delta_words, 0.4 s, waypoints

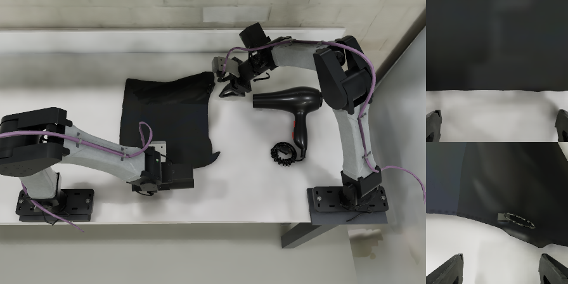R 47 902 593, -68 73 -7, -7 2 100, 52. L -138 925 303, -5 94 34, 100 3 7, 80. Camera 942, 2 91 41, 100 -2 0

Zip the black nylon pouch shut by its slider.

R left 26 down 22 away 6 cw 1 close 1 L open 1
